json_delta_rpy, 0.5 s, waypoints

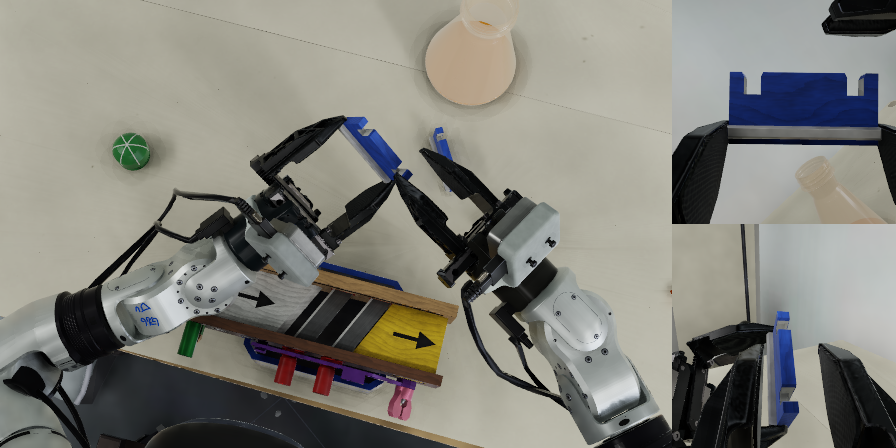R 320 -62 281, 52 83 19, 85 -53 0, 24. L 336 -13 246, 67 -67 33, -40 -70 -59, 65. Camera 102 -44 918, 25 6 -97, 22 -98 0

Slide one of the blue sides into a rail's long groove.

{"right": {"position": {"x": 3.1, "y": -0.7, "z": -4.6}, "rotation": {"roll": -1.8, "pitch": 6.0, "yaw": 6.4}}, "left": {"position": {"x": 0.1, "y": 0.1, "z": 0.3}, "rotation": {"roll": 0.0, "pitch": 0.0, "yaw": 0.1}, "grip": 0.30}}
